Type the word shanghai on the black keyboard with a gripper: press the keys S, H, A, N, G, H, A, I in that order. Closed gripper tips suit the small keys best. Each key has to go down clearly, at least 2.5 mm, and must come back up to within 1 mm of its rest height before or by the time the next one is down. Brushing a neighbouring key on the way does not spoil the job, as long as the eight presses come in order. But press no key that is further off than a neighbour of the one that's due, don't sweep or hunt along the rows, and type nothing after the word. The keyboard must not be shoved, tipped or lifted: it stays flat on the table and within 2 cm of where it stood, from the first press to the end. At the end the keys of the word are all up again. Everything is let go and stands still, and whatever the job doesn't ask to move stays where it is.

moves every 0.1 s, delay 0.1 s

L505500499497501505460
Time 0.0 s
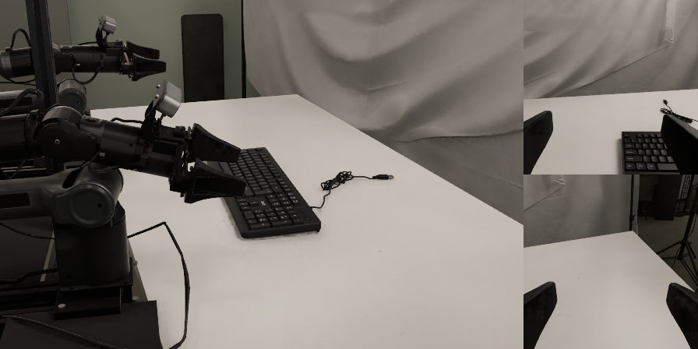C520 R493570449596527512510508401100 L444559598596506527526509404100

L510500498493502510460
L518501496490502516460
L523501495487503519460
L528505494486502521460
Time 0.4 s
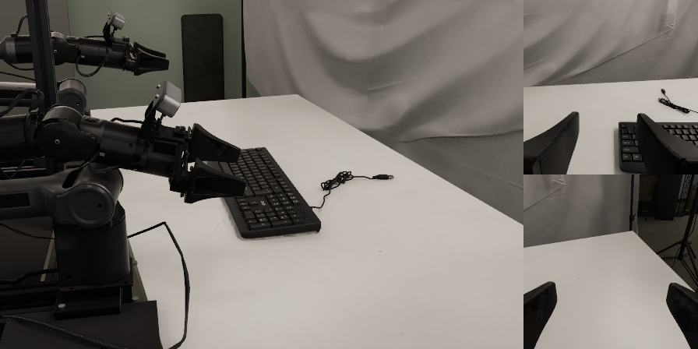C520 R493570449596527512510508401100 L449559598594524524524506403035

L530508493486502521465
L533513493486501522481
L535516492487500522500
L536521492488499522500
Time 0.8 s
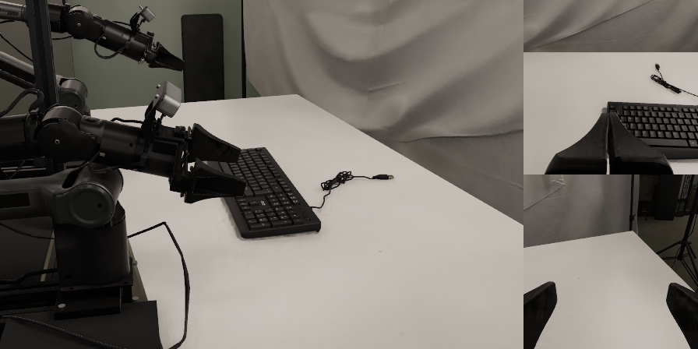C520 R493570449596527512510508401100 L459563596585550517522496402000

L535524492490499521500
L525519494494499516500
L524522493495499515500
L525526492494499516500
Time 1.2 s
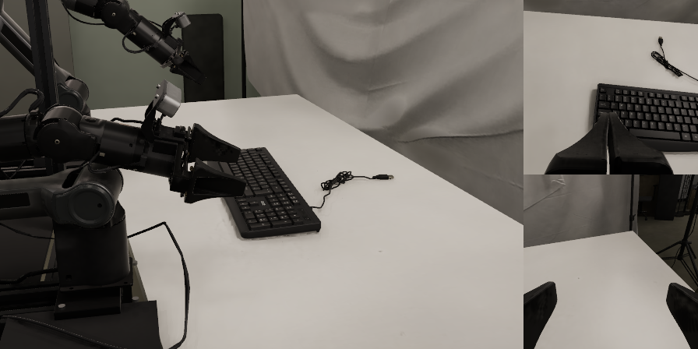C520 R493570449596527512510508401100 L469570594572568513524492403000

L524525493495499515500
L523529492495499515500
L522532490495498516500
L522534489495497516500
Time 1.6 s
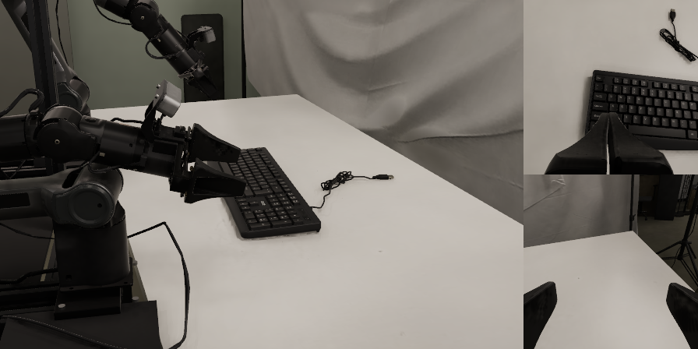C520 R493570449596527512510508401100 L476580592558581510526493404000

L520537489496497516500
L517537490497497515500
L514535491498498514500
L512529493499499512500
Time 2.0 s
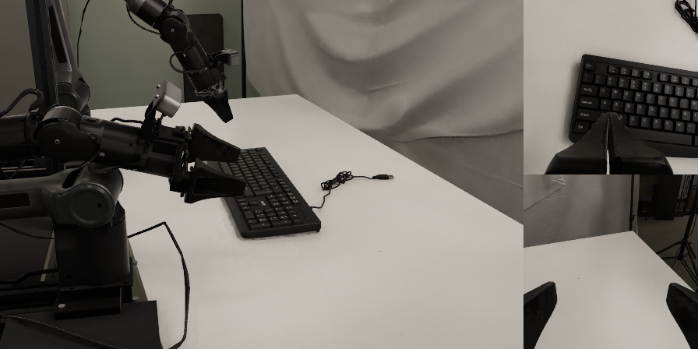C520 R493570449596527512510508401100 L482593589543590508531494405000

L509525494499499509500
L506521494499499508500
L504518495500499506500
L503514495500499505500
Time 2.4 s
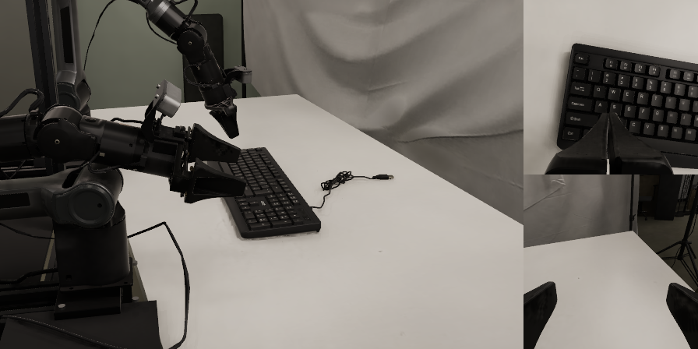C520 R493570449596527512510508401100 L485600588534594508532496405000

L503512496500499505500
L503510497500500504500
L503510497500500504500
L502510496500500504500
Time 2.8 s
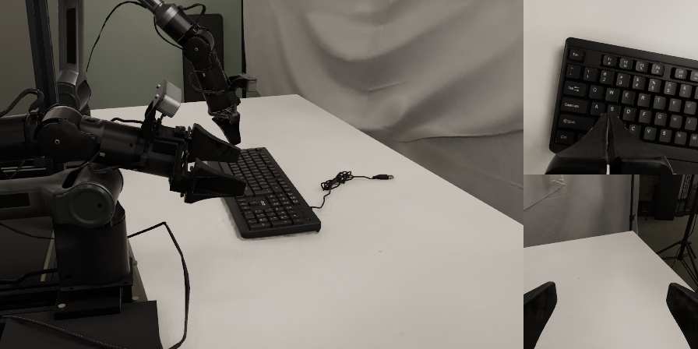C520 R493570449596527512510508401100 L486603587531595508533497406000

L502510496500500504500
L501507497500499503500
L501504497
L500502498
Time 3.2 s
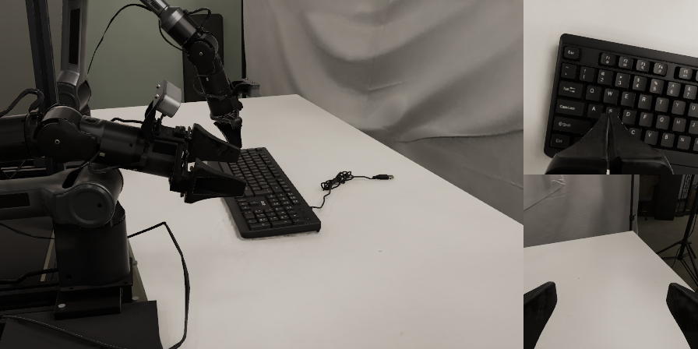C520 R493570449596527512510508401100 L486605587529596508534498406000

L500501498
L500501499
L500501499
L500501499
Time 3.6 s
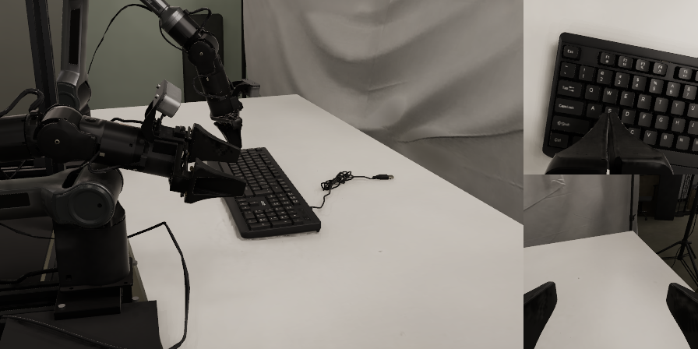C520 R493570449596527512510508401100 L486605586528596508534498406000

hold
hold
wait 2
L503507499500501501500
L505513499500501503500
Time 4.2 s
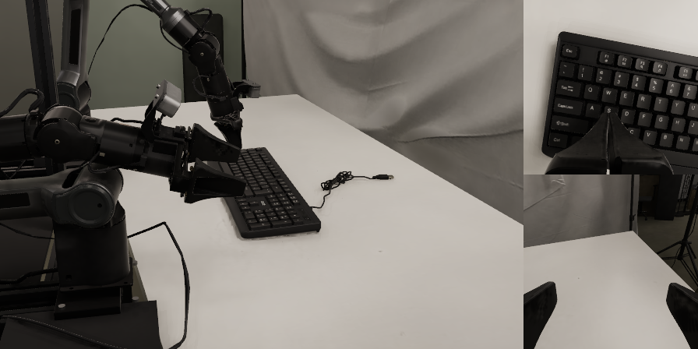C520 R493570449596527512510508401100 L486606586527596508534498406000

L504518499500501504500
L503519499500501505500
L501515499500501504500
L501510499
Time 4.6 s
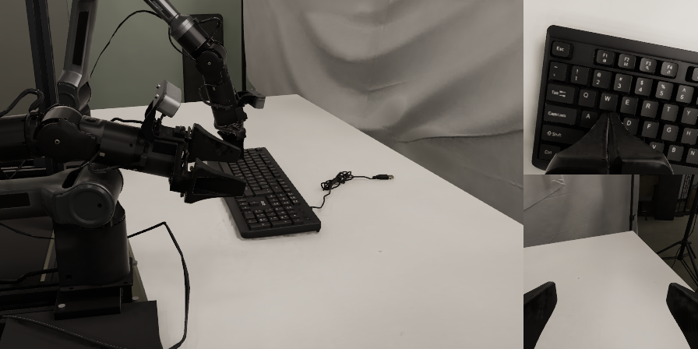C520 R493570449596527512510508401100 L487612586522597508534500406000

L500494499500500498500
L500482499499500494500
L503480484499505493500
L507481470499510493500
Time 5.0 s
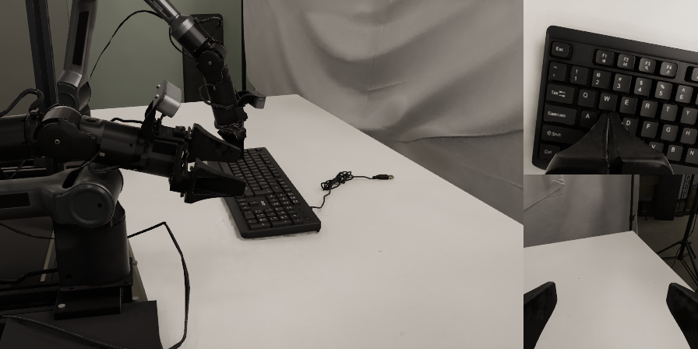C520 R493570449596527512510508401100 L487609585524597508533500406000

L506488473499509495500
L508492470499509496500
L511492465499510496500
L510493471499508496500
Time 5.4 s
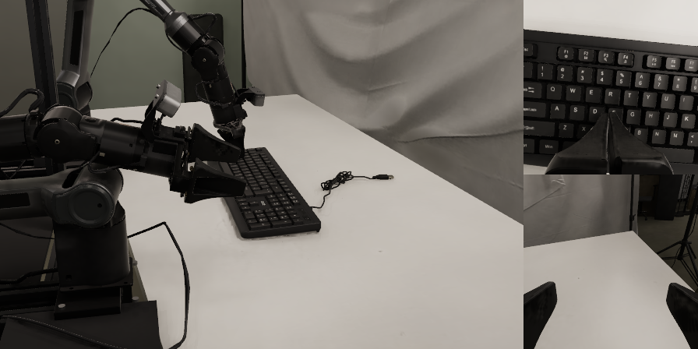C520 R493570449596527512510508401100 L489607575528596505522498403000

L507502476499507499500
L505512480500506501500
L504517486500504503500
L503518492500502503500
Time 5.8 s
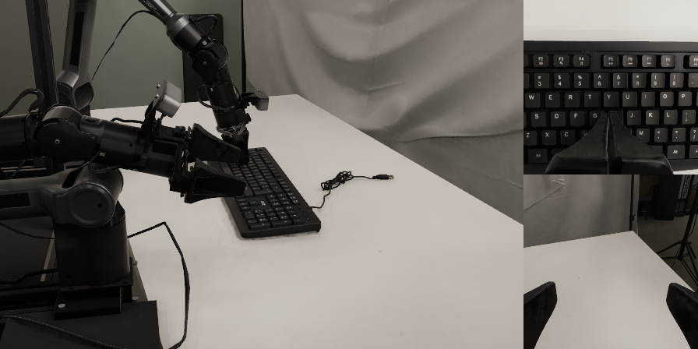C520 R493570449596527512510508401100 L491609568527596503515499401000

L503514497500501502500
L502509499
L502494499499500497500
L501482499498500495500
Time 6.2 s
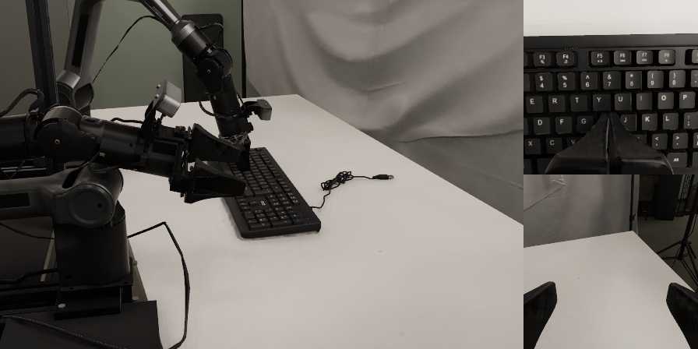C520 R493570449596527512510508401100 L491612567525597503515499401000

L497481514499496495500
L494483528499492496500
L492489537499490498500
L491493542500488499500
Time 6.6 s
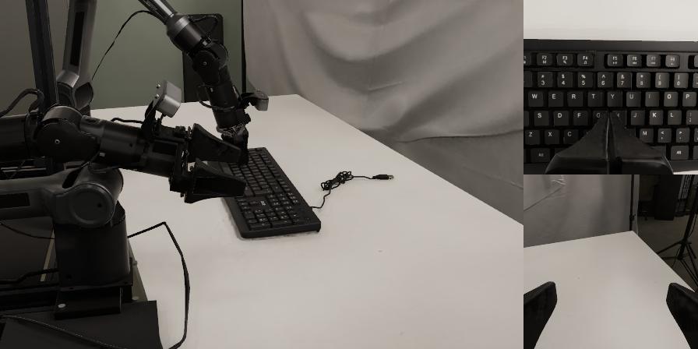C520 R493570449596527512510508401100 L490607574528596504521498402000

L491495543500487499500
L491496540500488499500
L493502534500490501500
L494508529500491502500
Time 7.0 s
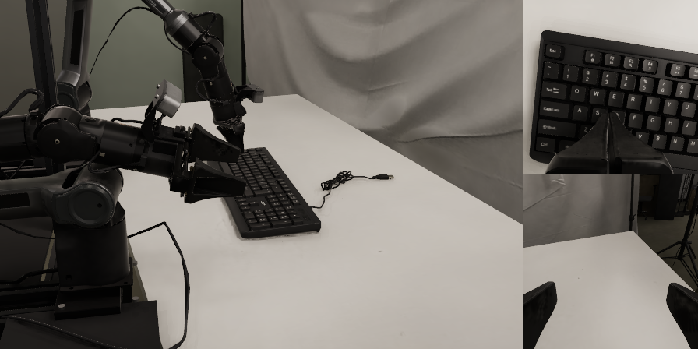C520 R493570449596527512510508401100 L487607586526596508534499406000

L496513518500495503500
L497519509500497505500
L498516504500499504500
L501510503
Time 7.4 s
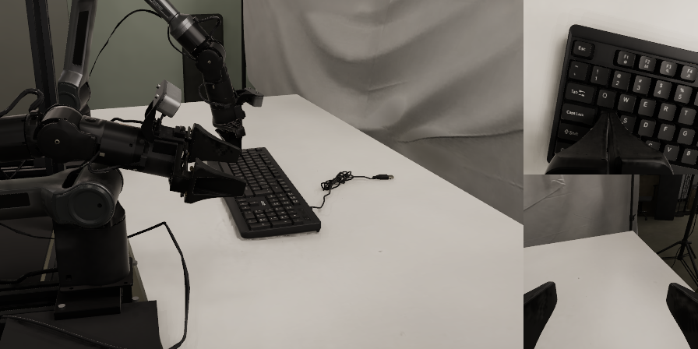C520 R493570449596527512510508401100 L486612590521597509538501407000

L501494503500500497500
L499482502500500494500
L500481488499504494500
L502482473499509494500
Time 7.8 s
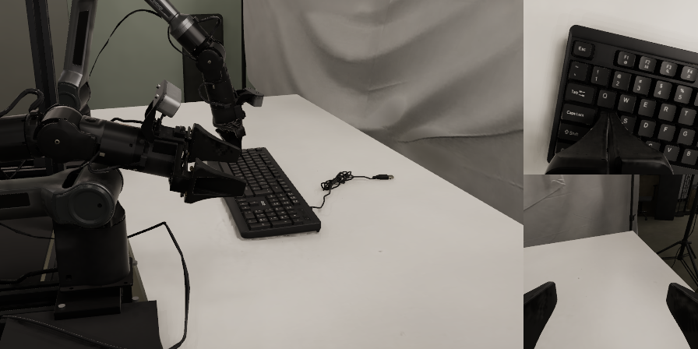C520 R493570449596527512510508401100 L486609590523597509538500407000

L502489474499509496500
L500494468499510497500
L500496464499511498500
L501496471499509498500
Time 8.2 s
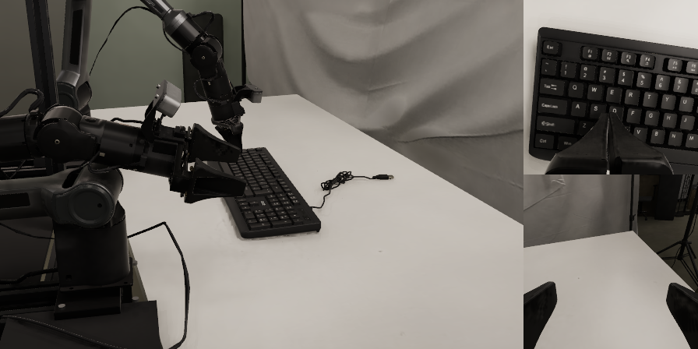C520 R493570449596527512510508401100 L486607580526596506526499404000

L502496469499510497500
L504495464499511497500
L505495471499508497500
L505501475499507498500
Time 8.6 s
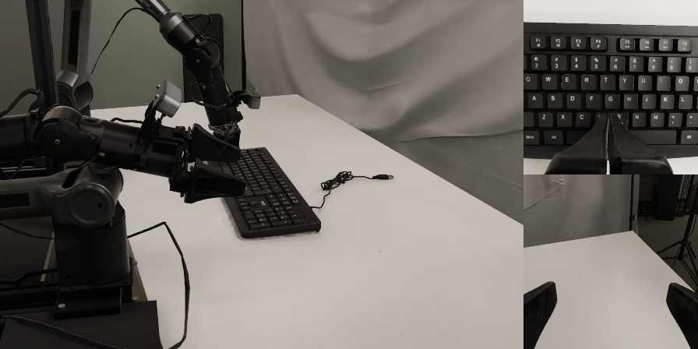C520 R493570449596527512510508401100 L486607569528596503515499401000

L503509478500506501500
L502516485500504503500
L502518491500502503500
L502514497500501503500
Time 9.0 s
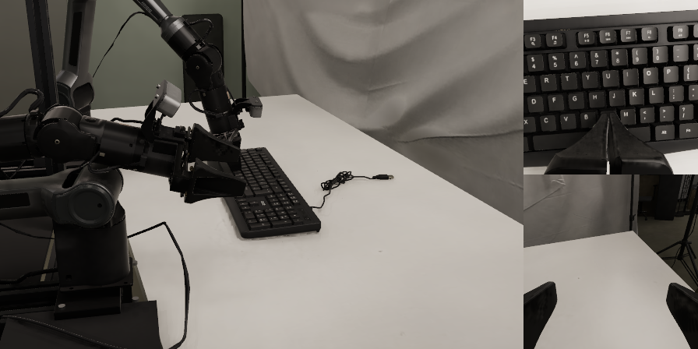C520 R493570449596527512510508401100 L486611564524597502510500400000

L503510499
L502494499499500497500
L500482500498500495500
L499483500498500495500
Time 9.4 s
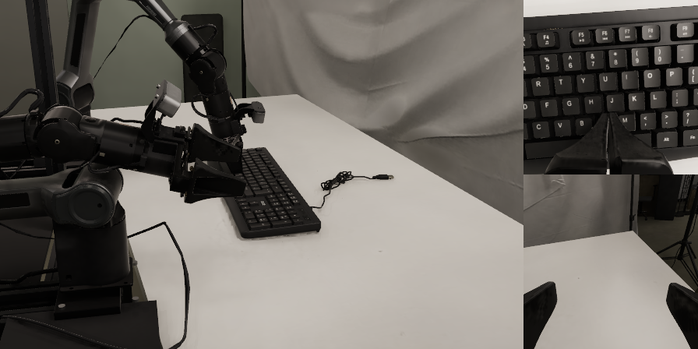C520 R493570449596527512510508401100 L487611564525597502510500400000

L500487499498500496500
L500494500
L499496500
L499496500
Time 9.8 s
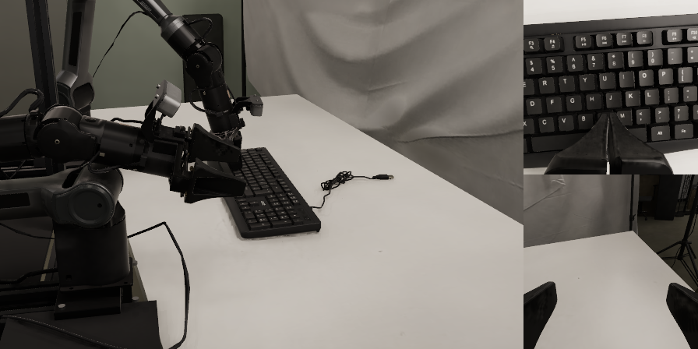C520 R493570449596527512510508401100 L487609563527596502510499400000

L500496500
L501497500
L501498500
hold
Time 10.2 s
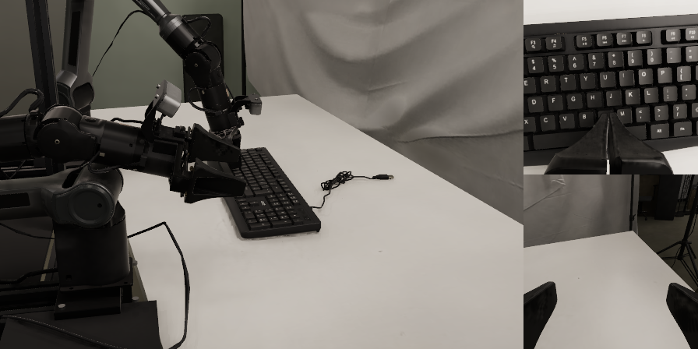C520 R493570449596527512510508401100 L487608563528596501510498400000

hold
hold
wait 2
L505496513500496499500
L509493525500492498500
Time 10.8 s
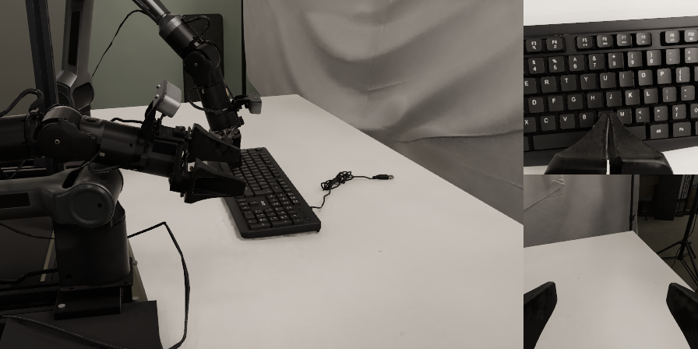C520 R493570449596527512510508401100 L487607564528596501511498401000

L509500527500492499500
L508508521501493502500
L506515511501497503500
L504521504501499505500
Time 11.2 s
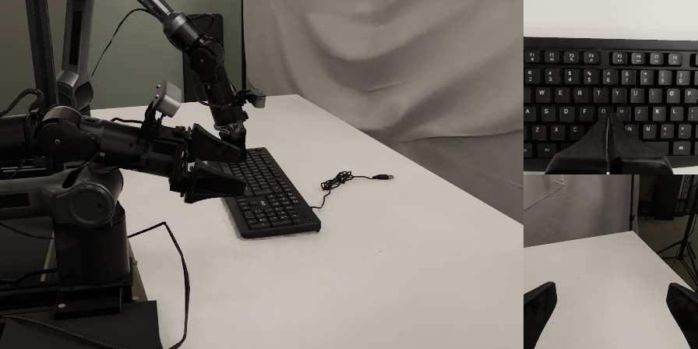C520 R493570449596527512510508401100 L490608572528596503519498402000

L502519502501500505500
L502514500501500503500
L502496500500500499500
L502482500499500495500
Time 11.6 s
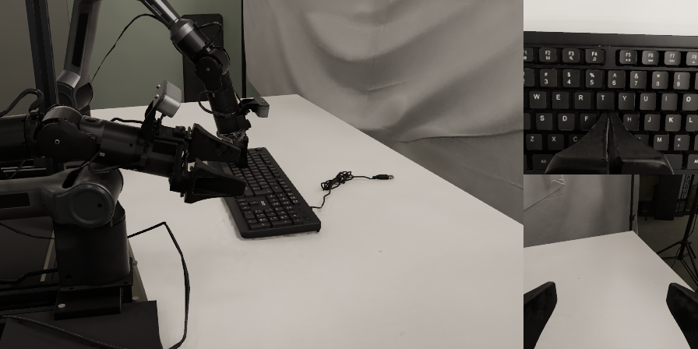C520 R493570449596527512510508401100 L490612572525597504519499402000

L504486489499503496500
L505495479500506498500
L504509481501505502500
L503517487501503504500
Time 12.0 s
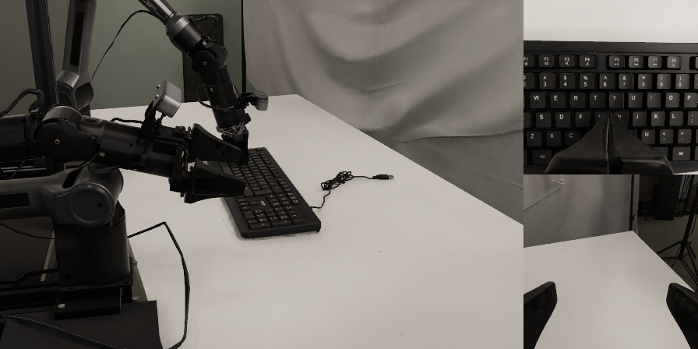C520 R493570449596527512510508401100 L491608568529596502515498401000

L501518495501501504500
L500515498501501504500
L501497498500501499500
L501482498499500496500
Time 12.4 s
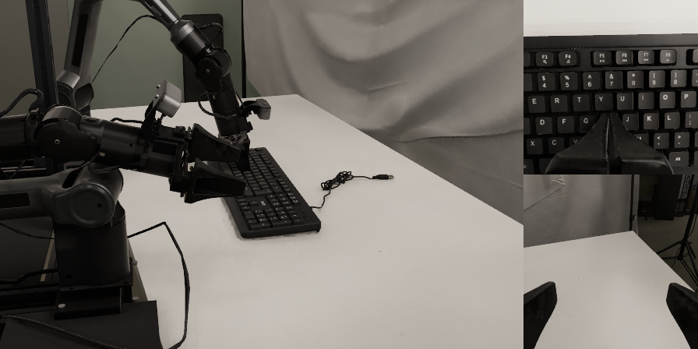C520 R493570449596527512510508401100 L491612568526596503514499401000

L497482513500496496500
L493487528500492498500
L491494536501490500500
L491498540501488501500
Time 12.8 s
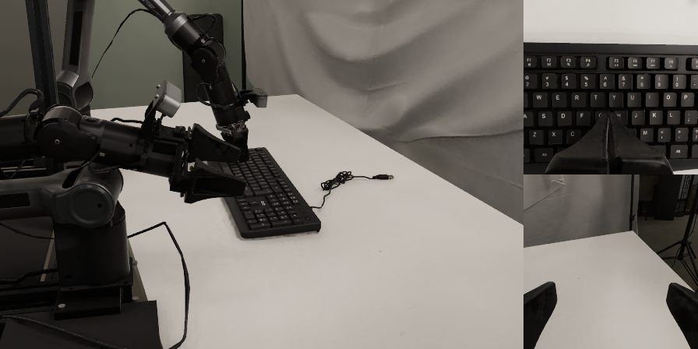C520 R493570449596527512510508401100 L490606574529595504521497402000

L491499541501488501500
L491500539500488502500
L492506533500490503500
L493512527500491504500
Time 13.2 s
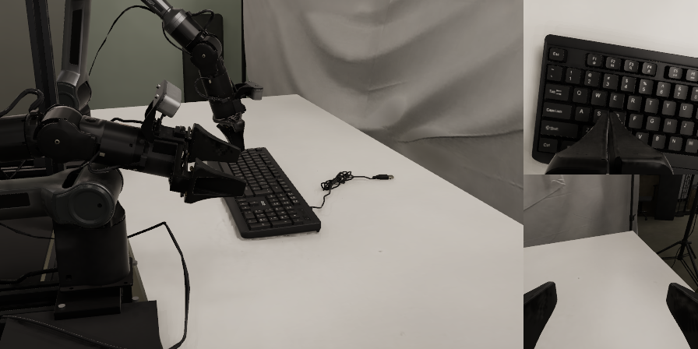C520 R493570449596527512510508401100 L487606587528596508534498406000

L495518516501495506500
L496524507500498507500
L498521502500499506500
L500514501500500504500
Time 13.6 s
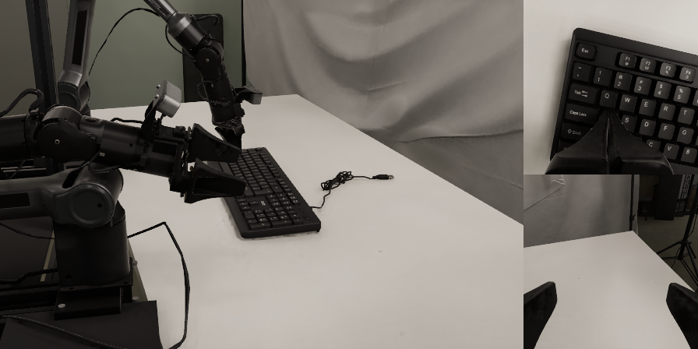C520 R493570449596527512510508401100 L485611591522597509538500407000

L502496500500500499500
L502482500501500495500
L507480487500504494500
L511484473500508495500
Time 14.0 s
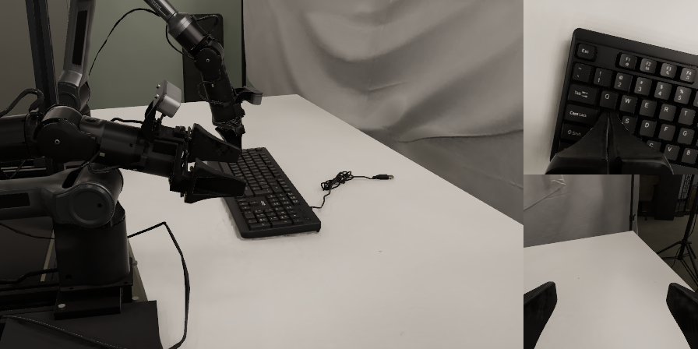C520 R493570449596527512510508401100 L486608590526596509538499407000

L512490467500510497500
L515494462500511497500
L516496460500512497500
L514498463500510498500
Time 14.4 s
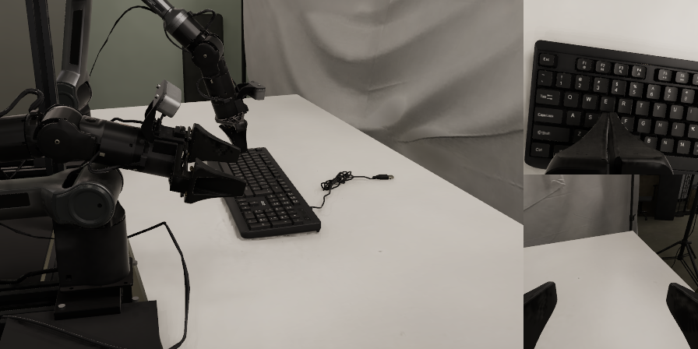C520 R493570449596527512510508401100 L490605579531595505526497403000

L515502462500510499500
L515504460500510499500
L514504464500509499500
L511510469500508501500
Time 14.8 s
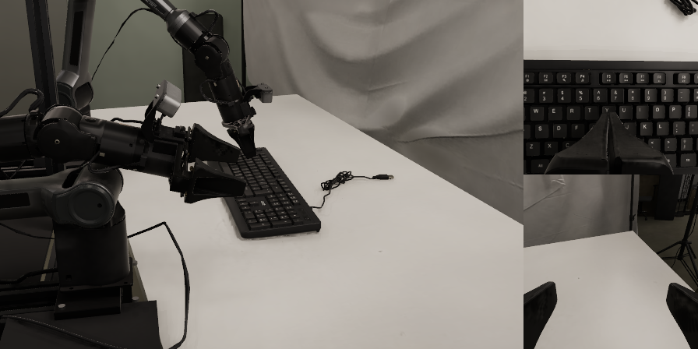C520 R493570449596527512510508401100 L495604566534594501514496401000

L510516474501506502500
L506522483502504504500
L503524491502502505500
L501519495501501504500
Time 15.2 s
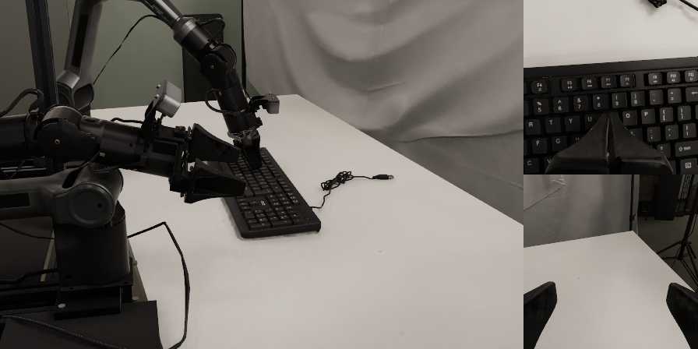C520 R493570449596527512510508401100 L497609560531595499509496400000

L501514498501501503500
L501496498500501499500
L501482498499500496500
L499467498498500493540
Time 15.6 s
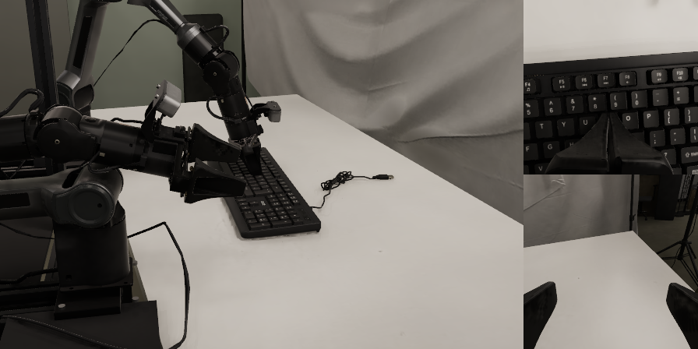C520 R493570449596527512510508401100 L498610560531595500509497400000

L497458500498500491540
L490454502498500490540
L484454504498500490540
L480460506498500492540
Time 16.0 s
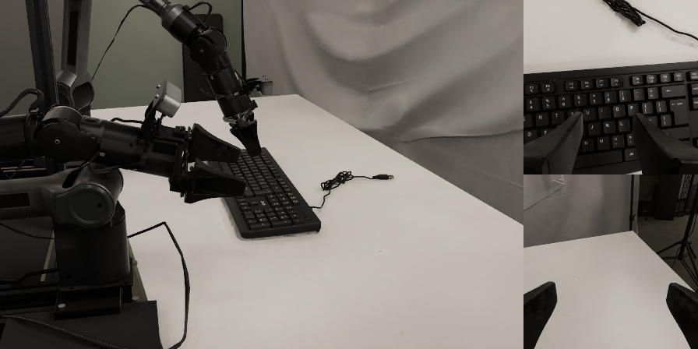C520 R493570449596527512510508401100 L495594560542590496508492401062

L480466507498500493537
L483476506499499495521
L487484505499499497507
L492493503
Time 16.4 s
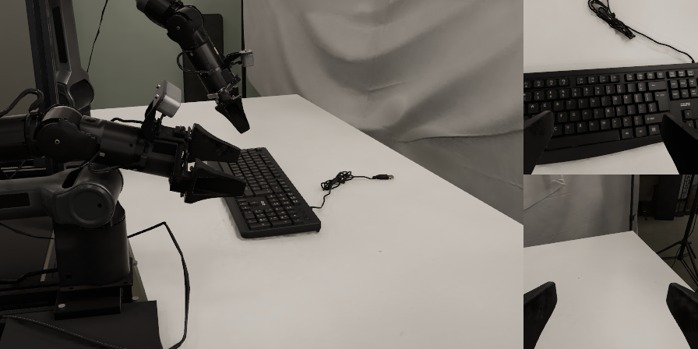C520 R493570449596527512510508401100 L490584562550586494507489401099

L496498502
L498500501
L498501501
L498501501
L498501501
L498501501
hold
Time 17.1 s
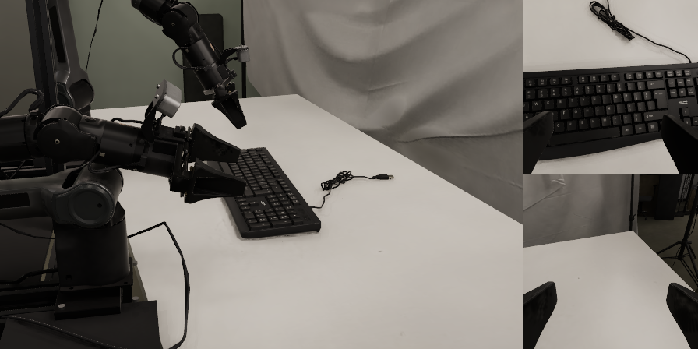C520 R493570449596527512510508401100 L489583562550586494507489401099

hold
hold
hold
hold
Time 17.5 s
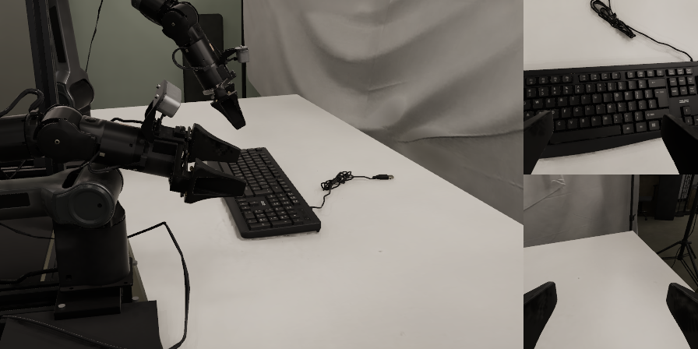C520 R493570449596527512510508401100 L489584562549587494507489401099

hold
hold
hold
hold
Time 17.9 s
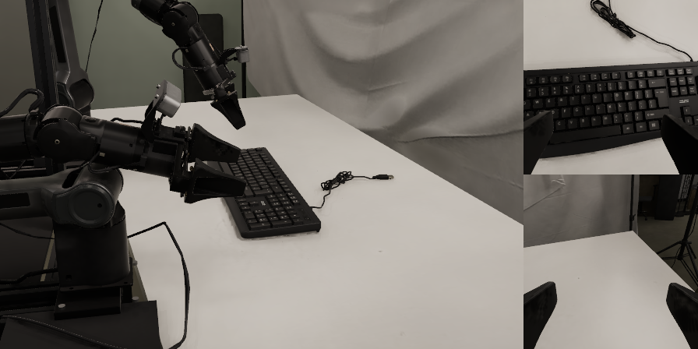C520 R493570449596527512510508401100 L489584562550587494508489401099

hold
hold
hold
hold
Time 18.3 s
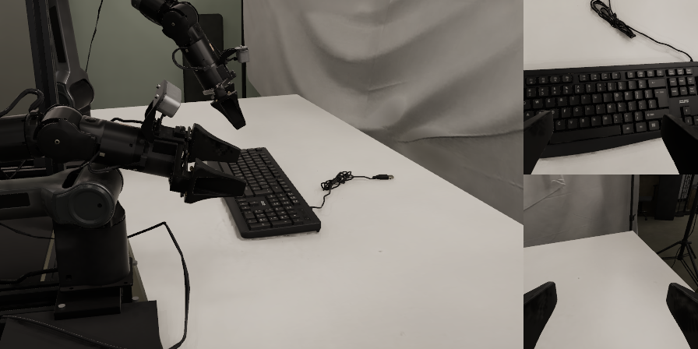C520 R493570449596527512510508401100 L489584562550587494508489401099

hold
hold
hold
hold
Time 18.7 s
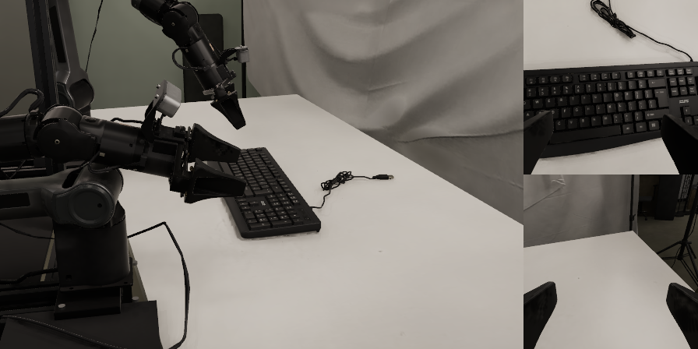C520 R493570449596527512510508401100 L489584562550587494508489401099

done
